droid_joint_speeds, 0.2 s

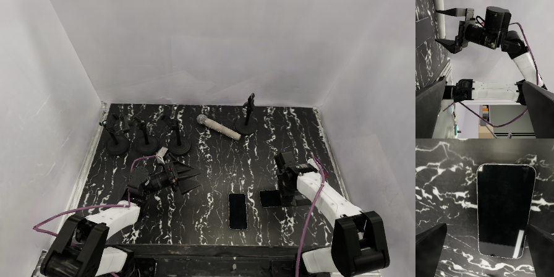R joints 12 85 53 -49 24 100, 281 -283 67, 22 -38 -90, -98 -6 -21, 90. L joints -18 79 23 55 47 -90, 262 66 211, 43 -90 0, 0 0 100, 90. Camera -82 36 943, 57 -1 -82, 1 -100 2

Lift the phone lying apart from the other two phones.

[-0.01, 0.24, -0.01, 0.01, 0.01, 0.00, 0.00, 0.00, 0.00, 0.00, 0.00, 0.00, 0.00, 0.01]
